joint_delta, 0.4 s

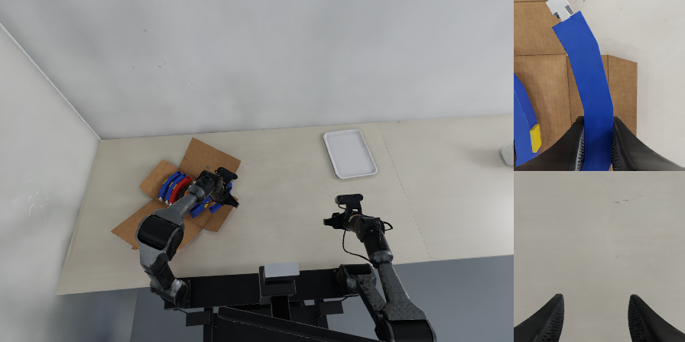R joints -2 50 -27 4 45 -4, 193 -298 157, 44 0 -90, -1 -100 -1, 49. L joints -28 104 -66 0 47 10, 322 134 93, 12 -8 -99, -59 -81 -1, 18. Camera -99 27 1070, 49 -3 -87, -7 -100 0

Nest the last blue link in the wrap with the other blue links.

R500500500500500500501 L586472574485465568482
